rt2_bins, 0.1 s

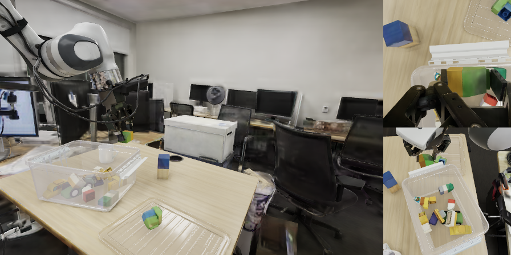R 497 -40 240, 25 -16 -96, -90 -39 -17, 55. Camera 123 -577 433, 80 56 -24, 59 -81 7

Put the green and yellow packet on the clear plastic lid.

0 129 105 125 128 128 128 208
